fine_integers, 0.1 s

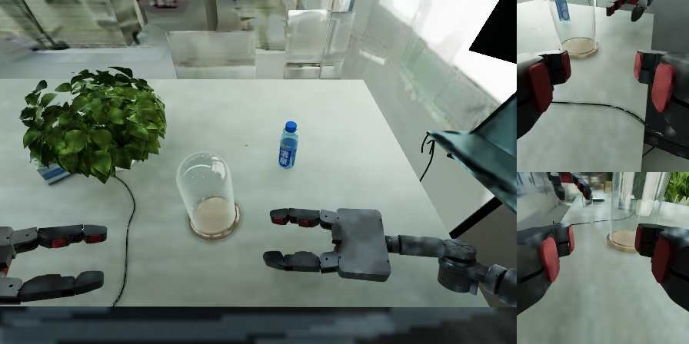R 454 -43 107, 17 97 -19, 99 -17 0, 106. L 385 400 139, 29 -87 -41, -95 -32 0, 106. Base. Head 0 49. Camera 136 -1 747, 66 0 -75, 0 -100 0
45423,-4272,10730,-14833,-12552,-12294,10600,38502,40047,13902,17897,-12946,11652,10600,0,0,0,-9,8494

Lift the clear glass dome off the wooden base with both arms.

45432,-4259,10749,-14825,-12544,-12279,10600,38494,40047,13895,17902,-12931,11663,10600,934,-508,0,-9,8477
